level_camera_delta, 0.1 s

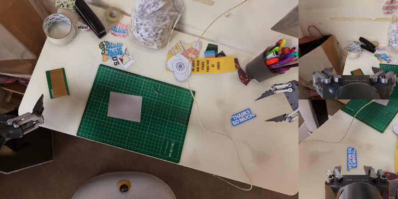R 399 651 109, -46 87 -19, -39 0 92, 62. L -231 543 124, 7 56 82, 99 3 -11, 102. Camera 700, 10 97 20, 99 -11 0

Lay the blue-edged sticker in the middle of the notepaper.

R492506497500500500493
